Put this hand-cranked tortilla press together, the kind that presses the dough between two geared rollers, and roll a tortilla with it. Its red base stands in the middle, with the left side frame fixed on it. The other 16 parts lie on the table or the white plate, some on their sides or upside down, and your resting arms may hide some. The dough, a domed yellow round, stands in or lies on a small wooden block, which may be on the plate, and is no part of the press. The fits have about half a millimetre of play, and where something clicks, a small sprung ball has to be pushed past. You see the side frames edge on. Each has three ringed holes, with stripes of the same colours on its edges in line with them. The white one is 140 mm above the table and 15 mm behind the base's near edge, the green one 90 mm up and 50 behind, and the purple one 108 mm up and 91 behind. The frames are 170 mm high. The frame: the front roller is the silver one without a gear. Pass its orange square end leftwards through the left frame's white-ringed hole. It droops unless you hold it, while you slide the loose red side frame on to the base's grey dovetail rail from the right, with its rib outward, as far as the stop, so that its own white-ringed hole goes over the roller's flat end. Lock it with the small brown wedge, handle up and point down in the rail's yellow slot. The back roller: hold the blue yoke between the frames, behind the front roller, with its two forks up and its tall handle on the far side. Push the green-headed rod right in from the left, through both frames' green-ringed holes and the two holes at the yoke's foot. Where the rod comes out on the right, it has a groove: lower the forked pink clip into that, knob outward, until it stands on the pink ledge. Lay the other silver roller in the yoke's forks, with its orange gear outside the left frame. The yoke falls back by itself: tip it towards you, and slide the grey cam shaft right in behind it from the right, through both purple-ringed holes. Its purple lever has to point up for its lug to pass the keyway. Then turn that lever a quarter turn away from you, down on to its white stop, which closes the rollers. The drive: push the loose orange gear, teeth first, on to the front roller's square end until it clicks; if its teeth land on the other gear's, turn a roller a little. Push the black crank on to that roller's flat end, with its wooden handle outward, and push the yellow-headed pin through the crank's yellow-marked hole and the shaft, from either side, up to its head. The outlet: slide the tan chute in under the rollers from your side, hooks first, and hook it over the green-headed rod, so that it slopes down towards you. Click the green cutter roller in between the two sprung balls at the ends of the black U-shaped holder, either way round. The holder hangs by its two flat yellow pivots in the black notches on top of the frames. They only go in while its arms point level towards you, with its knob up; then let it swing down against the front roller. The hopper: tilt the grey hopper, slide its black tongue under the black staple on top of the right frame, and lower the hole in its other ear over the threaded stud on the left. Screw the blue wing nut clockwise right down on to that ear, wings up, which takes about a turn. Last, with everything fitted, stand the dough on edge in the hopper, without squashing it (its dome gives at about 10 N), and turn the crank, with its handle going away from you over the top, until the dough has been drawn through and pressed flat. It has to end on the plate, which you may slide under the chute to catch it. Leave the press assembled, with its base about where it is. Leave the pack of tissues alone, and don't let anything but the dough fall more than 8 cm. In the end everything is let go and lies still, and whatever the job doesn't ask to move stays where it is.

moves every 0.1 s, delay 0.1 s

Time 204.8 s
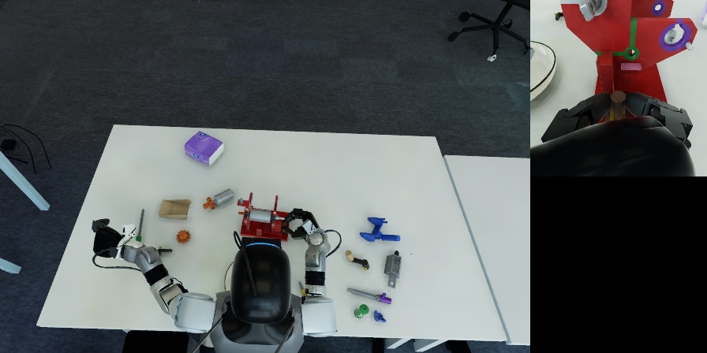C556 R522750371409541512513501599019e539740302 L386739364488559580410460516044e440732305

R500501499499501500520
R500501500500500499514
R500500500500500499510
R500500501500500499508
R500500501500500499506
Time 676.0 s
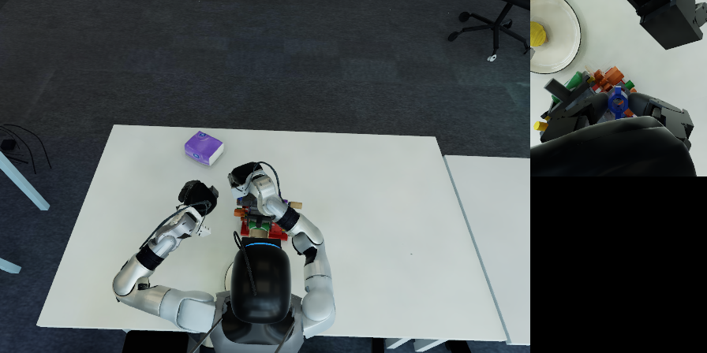C556 R486709376485598485433501574020e532698337 L451707369457577547574500567053e421701308

R497494500
R497494500
R497494500
R497494500
R497494500
R498494500
R499496501
R499498501
hold
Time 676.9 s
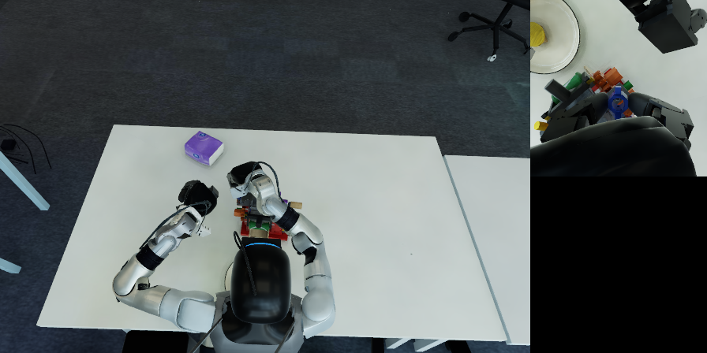C556 R485708376485598487433500574020e531698337 L451707369457577547574500567053e421701308

hold
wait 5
R501501499
R501502499
R502504498500499500490
R503505498
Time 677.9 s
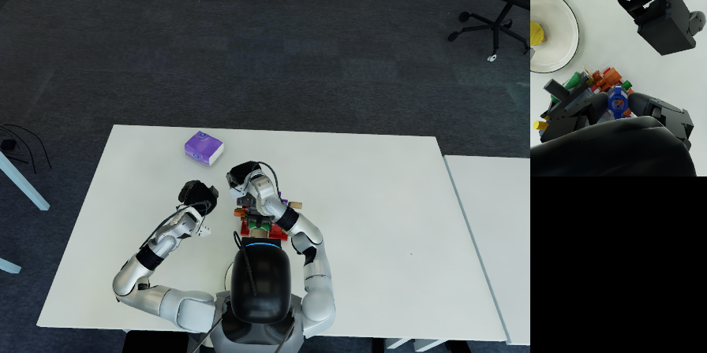C556 R485708376486598487432500573020e531698337 L451707369457577547574500567053e421701308

R503504499
R502502500
R502504500
R502506500
R502508500
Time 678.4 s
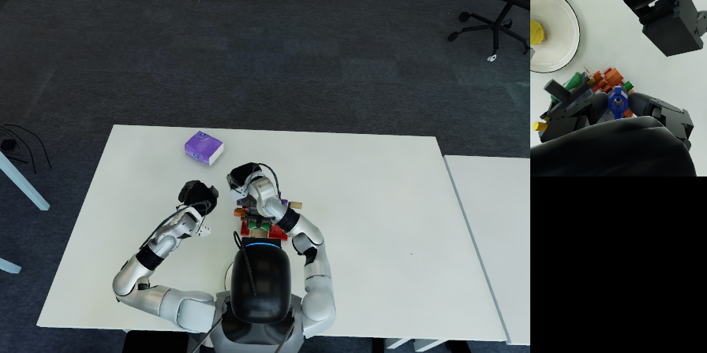C556 R485710376486598487432500573020e532699336 L451707369457577547574500567053e421701308

R502508501
R501506501
R501505501
R501504500
R501505499
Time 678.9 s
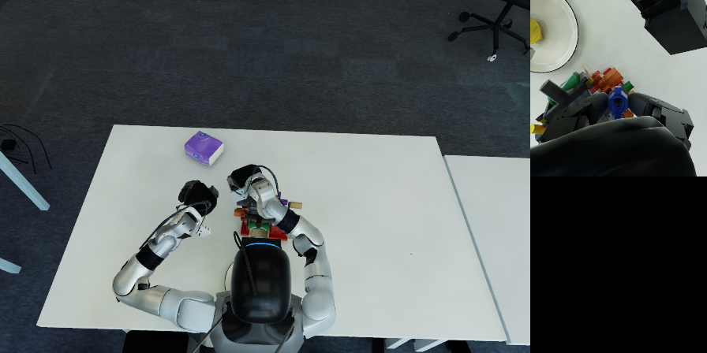C556 R486711376486598487432500573020e532700336 L451707369457577547574500567053e421701308

R501504499
R501504499
R502505500
R502506500
R501506500
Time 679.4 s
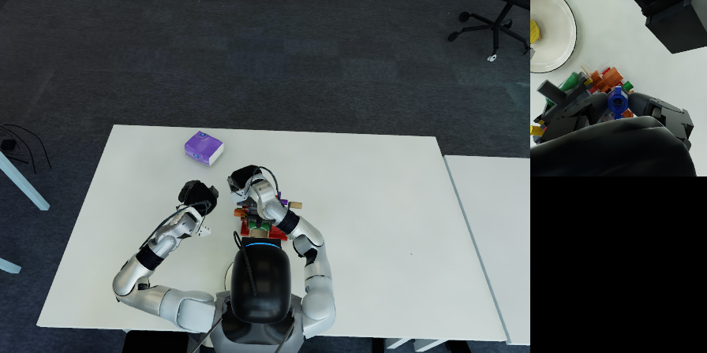C556 R486712376485598488432499574020e533701336 L451707369457577547574500567053e421701308

R500506499
R500505499
R501505499
R500505499
R501505499
R500505499
R500505499
R501505499
R500505499
R500505499
R501505499
R501505499
R500505499
R500505499
R501505499
R500505499
R500505499
R501505499
R500503499
R500500499
R501500499499500500527
R501501499499500500527
R500501498499499500520
R500501499499499500514
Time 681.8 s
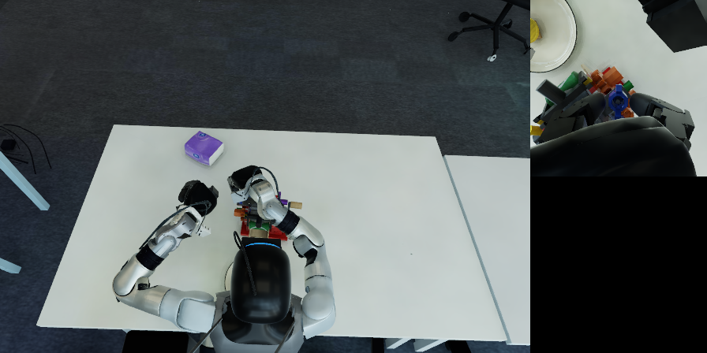C556 R486712376486598488432499573032e533701336 L451707369457577547574500567053e421701308

R500501499499500500510
R501501499499500501508
R501500499499500501506
R500500499499500501505
R501501499499500501505
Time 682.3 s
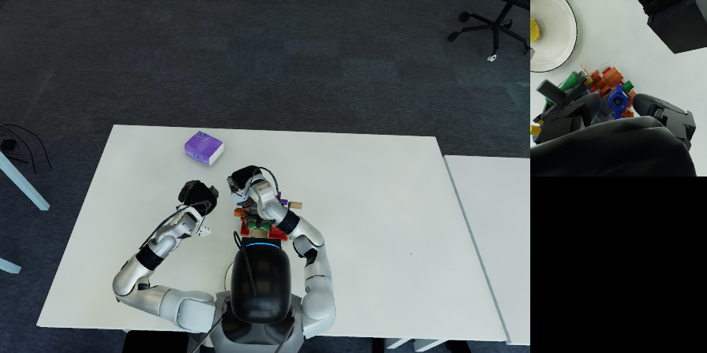C556 R486713376486598488432499573036e532700336 L451707369457577547574500567053e421701308

R501501499499500501505
R501501499499500500505
R501500499499500500505
R501501499499500500505
hold
R502493500
R503487501
R505474503
R507466503
R506475502
R504487497502494501540
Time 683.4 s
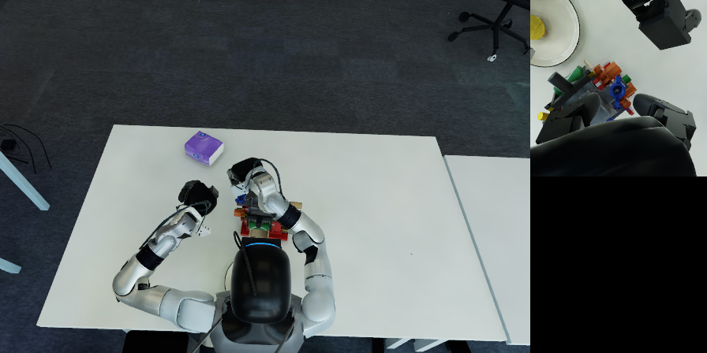C556 R487701377487599491432498573037e533696337 L451707369457577547574500567053e421701308

R504494493507487501540
R504499483512482501540
R502505476513480501537
R502512467514480501528
R503514463515480500520
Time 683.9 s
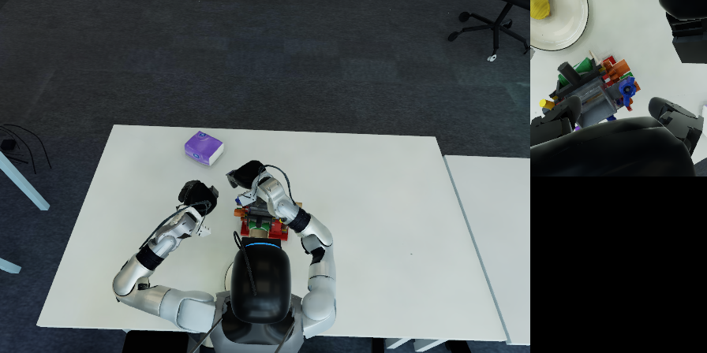C556 R489704371488599502417489555080e540700335 L451707369457577547574500567053e421701308

R502509473511486501513
R503510475511488500509
R506516473511487500507
R508517474510489500506
R506517472511487499505
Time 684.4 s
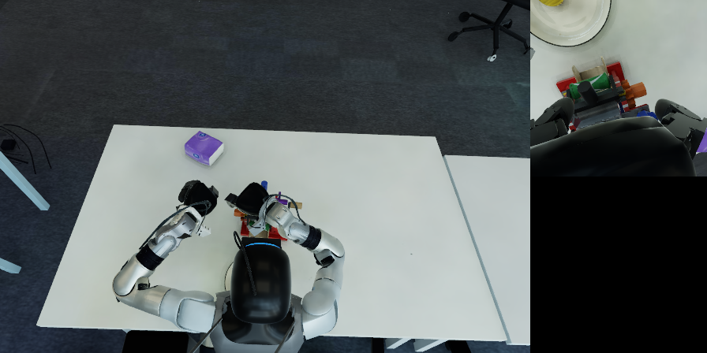C556 R491711358487598517407482533088e550710330 L451707369457577547574500567053e421701308

R507520472512487499505
R508520475510488499505
R506522476511487499505
R506527476512487499505
R506528478511489498500
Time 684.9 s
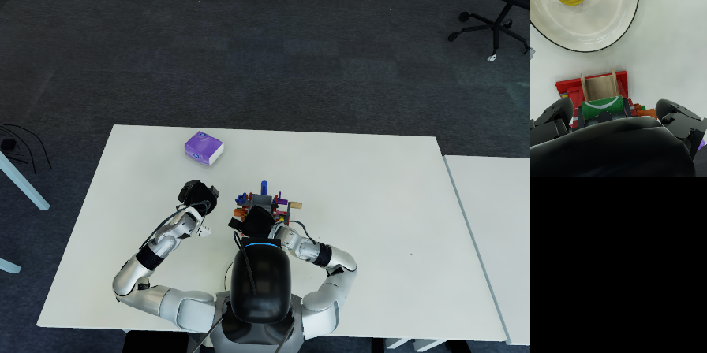C556 R495722348485594530403480514089e558717321 L451707369457577547574500567053e422701310

R502529480510489498500 L513497502499501499506
R499533482510488498500 L525493504498502497506
R500540481510488497500e509519471 L534493505496503497506
R499527486507492498500e504515479 L521500503495502499505
R498528490507493497500 L521501503495501500505
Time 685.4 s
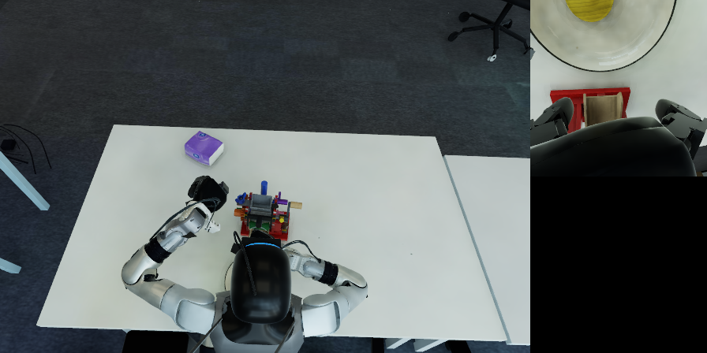C556 R495734341483589542402483497089e563723311 L462703370461579548576498564054e426701318

R496532491507492497500 L524500504496500500505
R496544489507491496500 L533496505497501499505
R496532491505493497500 L522498504499499500505
R498518493502496498500 L525500502499498501505
R498507494 L528500499500498502505
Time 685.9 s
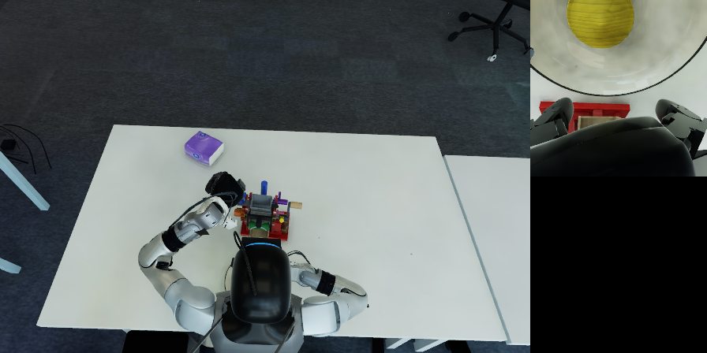C556 R494746340483585550402489487089e563727307 L472702371463581545577500564054e434702326

R499504494 L531498499501499501505
R499503494 L522500499501499501505
R499503494497499501500 L517503499502498502505
R499503494497499501500 L515505499503497502505
R499503494497499501500 L514505500503498502505
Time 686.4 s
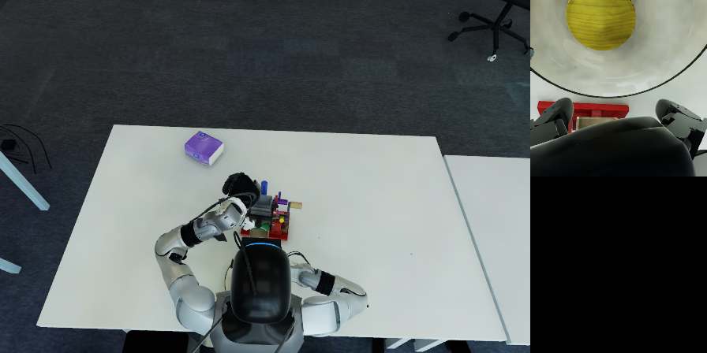C556 R494746340483585550402489486089e563727307 L483702370461580546576500564054e442702332

R499502494497500501500 L512503500503498502505
R499502494497500501500 L510502500503498502505
R499501495 L509501499503499501505
R499501495 L508501500503499501505
R499501495 L509501500502499501505
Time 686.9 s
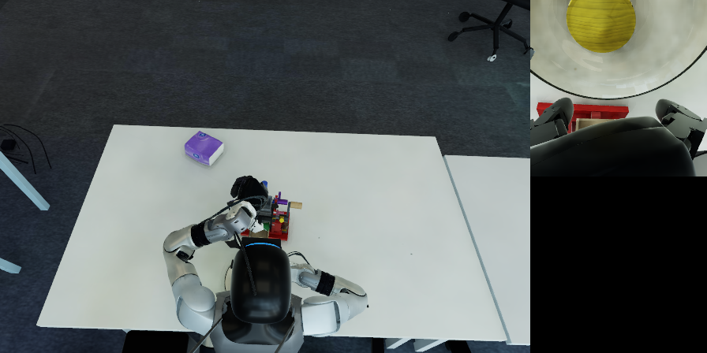C556 R494746340483585549402489486089e563727307 L487704370459578547575500566054e446704334

R499501495 L509501500502499501505
R499501495 L506500500502500501505
R499501495 L503498500502500501505
R499500497 L502497500502500501505
L502498499502500500505
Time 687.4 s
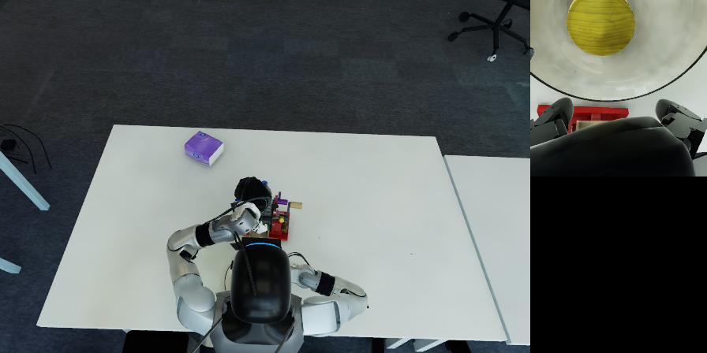C556 R494747339483586549402489486089e563727306 L489705370458578547574500567054e448704334

L502498499502500500505
L503498499502501500505
L503499499501501501505
L503499499501501501505
L502499499501501500505
L502498500501501500505
L502498500501501500505
L502498499501501500505
L502498499501501500505
R500506498 L499504503501501500505
R500511496 L496509506501501500505
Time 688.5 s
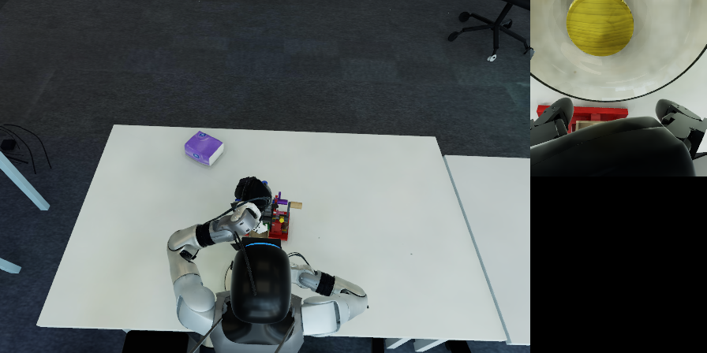C556 R493747338482586547402487486089e563728306 L489706371458578547574500567054e447705334

R500513496 L495511507501501501505
R501513499 L496508507502501501505
R501511499 L497506506502501501505
R501511499 L497506505502501500505
R501509499 L498505504502501500505
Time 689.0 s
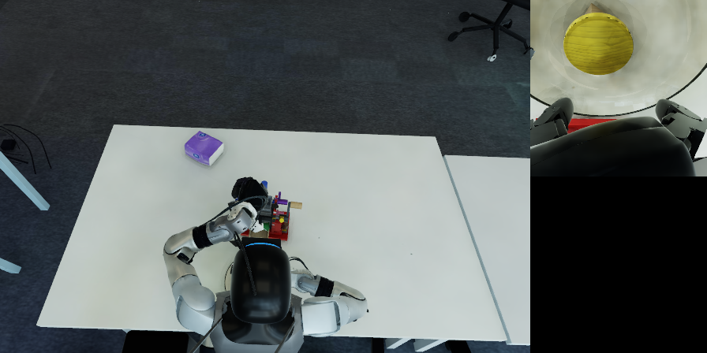C556 R493752337482587547402487486089e563729304 L486710373458578547575500567054e445707333

R501509500 L498505504502501501505
R501508500 L498504504502501501505
R500508501 L498504504501501501505
R500506501 L500502502501501501505
R500504500 L501500501501501500505
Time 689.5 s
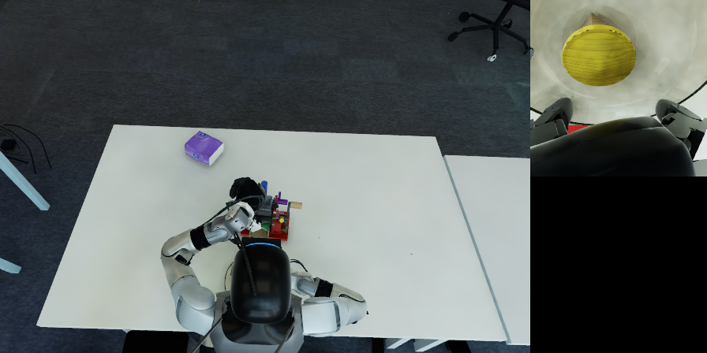C556 R493754336482586547402487486089e562730303 L485712375458578547575500566054e444708331

R501502500 L502500499501501500505
L502500499501501500505
L502499499501500500505
L502498500502501500505
L502498500502501500505
L502498499502501501505
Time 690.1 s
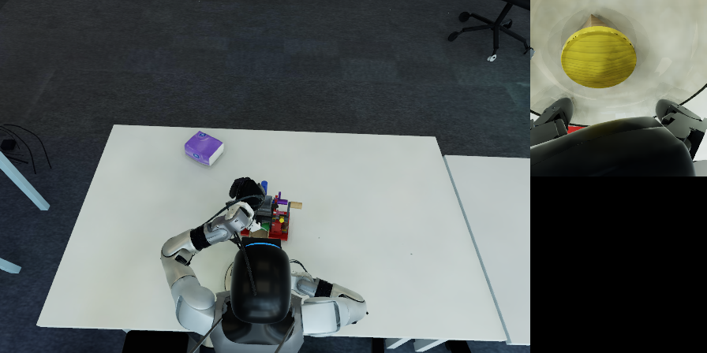C556 R493755336482586547402487486089e562730303 L485712375458578547575500566054e444708331

L502499499501501501505
L502499499501501501505
L502499499501501500505
L502499499501501500505
L502498499501501500505
L502498499501501500505
L502498499501501500505
L504498499502501500505
L505497499503501500505
L504497499502501501505
L503498499502501501505
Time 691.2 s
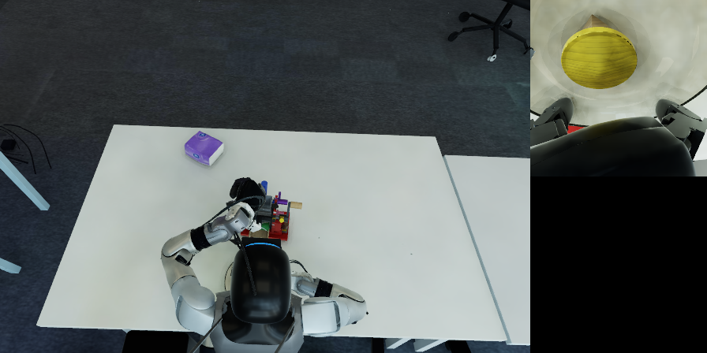C556 R493755336482586548402488486089e562730303 L485712375458577548575499566055e444708331

L503498499501501500460
L503498499501501500460
L502498499501501500460
L502498499501501500466
L502498499501501500466
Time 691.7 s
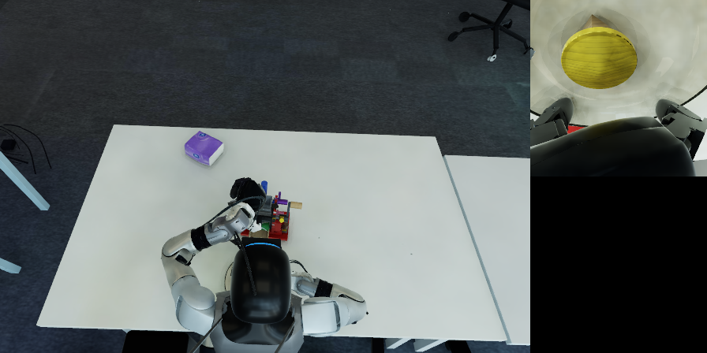C556 R493755336482586548402488486089e562730303 L485712375458577548575499566037e443708331

L502498499501501500466
R500500503 L502498499501508500490
R499500507 L502499499501516501490
R500500511 L502500499501521500490
R502500514 L502500499500522500490
R504500515 L502500499499522499490
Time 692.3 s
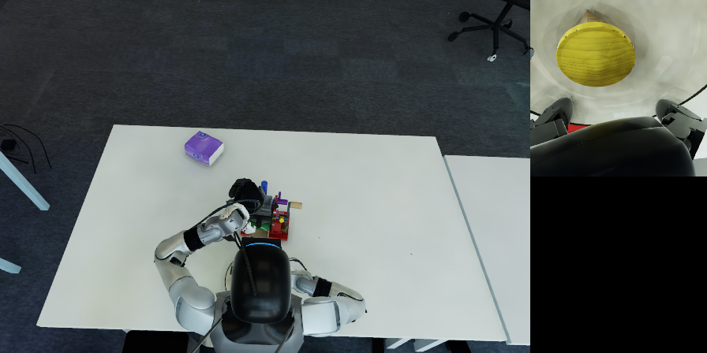C556 R493755339482585549402488485089e562729304 L485712375468575557587499549037e439706329

R505500516 L501500499499522500490
R505501516 L501501499499522499490
R506501517 L502501499499522499490
R506502517 L500501500498521499490
R506502517 L501500500498522499490
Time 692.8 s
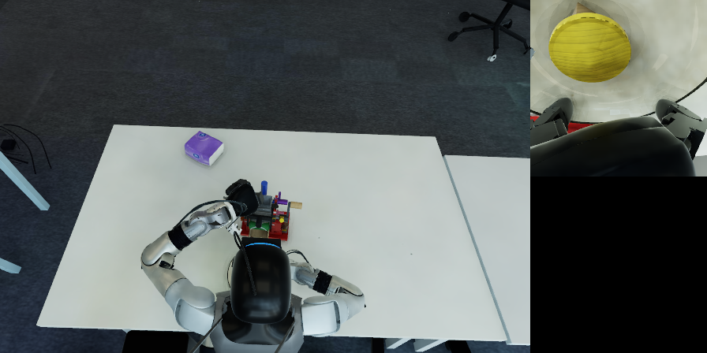C556 R494754345481585549402487484090e561728308 L485712375489575565599500516037e432702325

R506502516 L501500499498521499490
R506502515 L501500499499519498490
R506502512 L501500499499515498490
R506502511 L500500500499513499490
R505501511 L501500500499513499490
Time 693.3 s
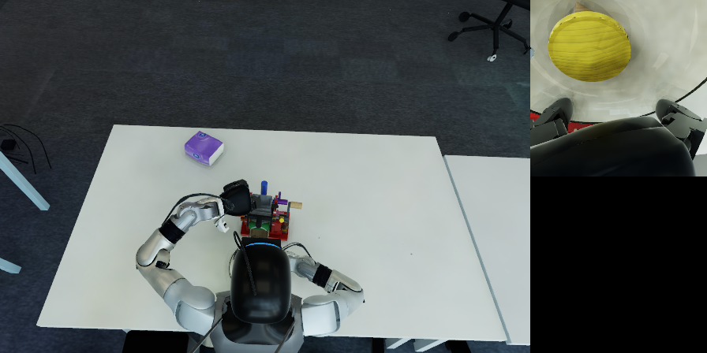C556 R495754350480585549402487484090e561727310 L485712375505576565600500493037e431699325

R506501512 L500500500499513499490
R505502510 L500500500499510499490
R505502507 L500500500499513499490
R504502505 L500500500500517499490
R504502503 L500500500499520499490
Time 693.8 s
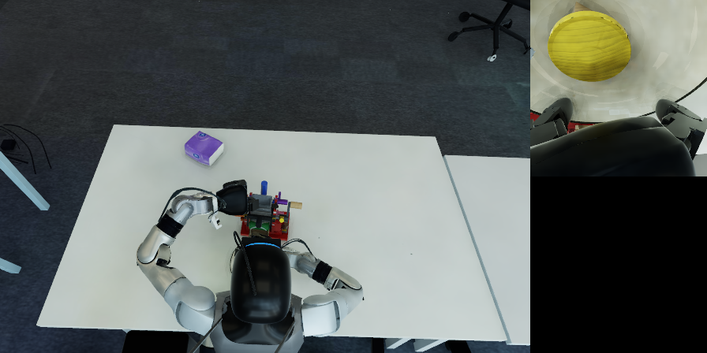C556 R495754352480585549402487484090e560726311 L485712375518576563596500473037e433697326

R504502503 L500501500499521500490
R504501503 L500500500499521500490
R504501503 L500501500499521499490
R504502503 L500501500499514499490
R504502503 L500502501499506499490
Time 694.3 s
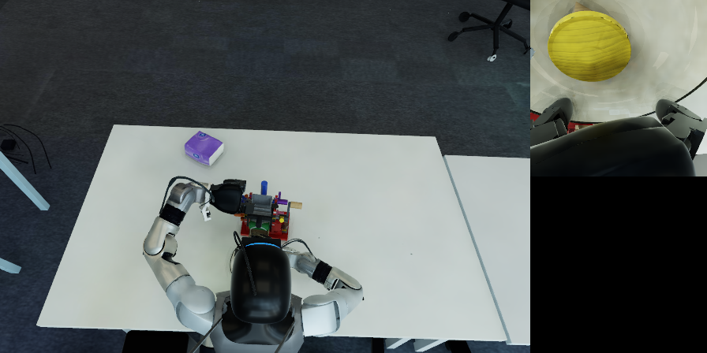C556 R495754352480585549402487484090e560726311 L484712375535576554584500446037e436693330

R504502503
R504502503
R504502503
R504502503
R504501503 L501498500
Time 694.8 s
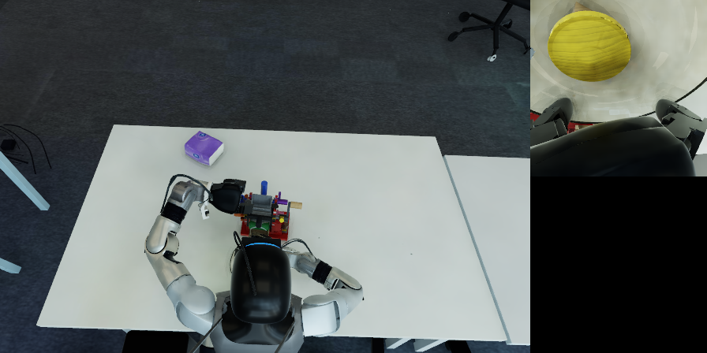C556 R495754352480585549402487484090e560726311 L484712375536576554583499445037e437693330

R504502503 L501498500
R503501502 L501498500
R503501502 L501498500
R503501502 L501498500
R503501502 L501498499
R503501502 L502498499
R503501502 L501498500
R503501502
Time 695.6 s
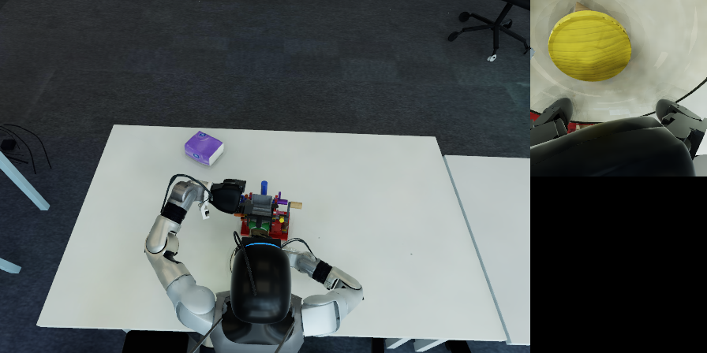C556 R495754352481586548402487485090e560726312 L484712375536576554584499445037e437693330

R502501501
hold
hold
L501499500500501500539
L501499500500500500539
L501499500500500500531
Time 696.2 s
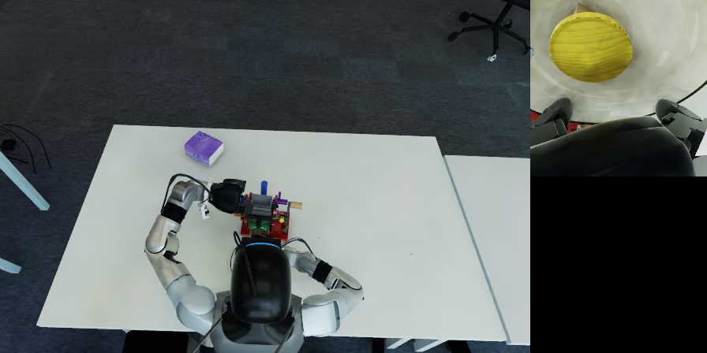C556 R496754353481586548402487485090e560726312 L485712375537576554583498444049e438693330

L499501499500500500521
L499501499500500500514
L499501499500500500510
L499501499499500500508
L499501499499500500507
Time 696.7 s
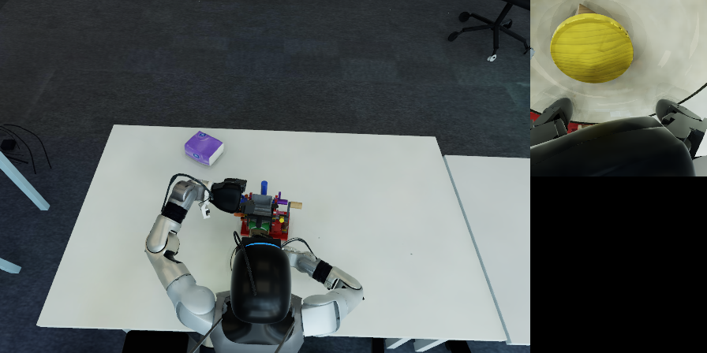C556 R496754353482586548402487485090e561726312 L485712375537575554583499445064e438693331

L499502499499500500506
L498502499499500500506
R501497493 L499498499498493500505
R502494487 L499495500496487499505
R501482482 L500494498494482497505
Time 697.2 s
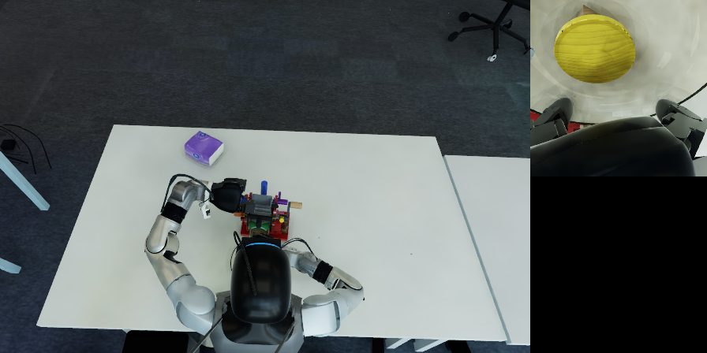C556 R498755351485587547401490487090e562726311 L485711376533576556587498451065e437694330

R497468482501498502500 L501496498494480497505
R493461484501499508460 L501497497494479497505
R494464486501501512460 L502496498494478497505
R496471490499504518461 L501496499494478497505
R499476494499505522477 L501497499494478497505
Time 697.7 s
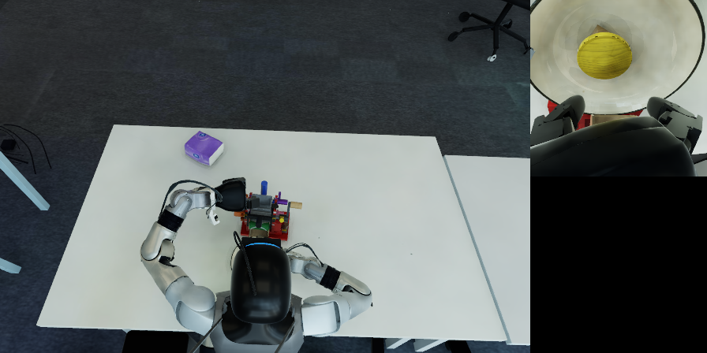C556 R499746345481587546402484491057e566724306 L485711375516581557598493481065e434698327

R502479497498506525487 L499499499494478498505
R505479500499506526495 L499499499494477498505
R508478502499506526500 L499498500495477498505
R510478503499507525500 L500498500495477498505
R513478504498507525500 L499500500494477498505
